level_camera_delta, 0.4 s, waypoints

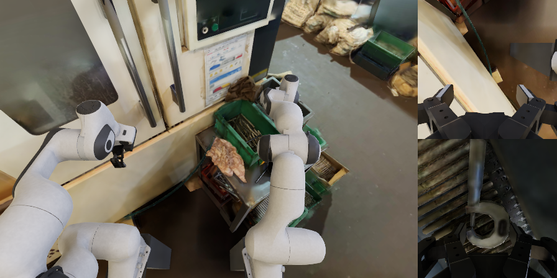R 451 1079 838, 9 99 3, 99 -10 11, 58. L -344 823 422, 1 100 2, -2 2 -100, 85. Camera 1138, 1 85 53, 100 -1 0

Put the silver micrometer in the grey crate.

R481496508502495506460
